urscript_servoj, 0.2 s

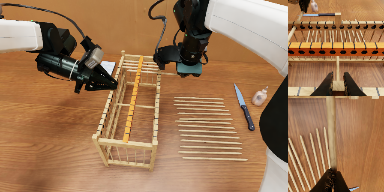R joints 18 115 106 -65 8 -72, 436 -138 172, 31 -4 -95, 95 -2 31, 5. L joints -3 110 83 -62 66 89, 352 79 187, -3 -91 -41, -100 4 0, 12. Camera 23 -31 523, 66 3 -75, 7 -100 2
servoj([0.3132, 2.0029, 1.8522, -1.1361, 0.1365, -1.2595]) # right
rq_move(243) # right
servoj([-0.0473, 1.9214, 1.4483, -1.0773, 1.1548, 1.5492]) # left
rq_move(224) # left

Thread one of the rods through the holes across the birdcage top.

servoj([0.3710, 2.0513, 1.9330, -1.1772, 0.1372, -1.2010]) # right
rq_move(255) # right
servoj([-0.0477, 1.9456, 1.4634, -1.1047, 1.1394, 1.5689]) # left
rq_move(255) # left
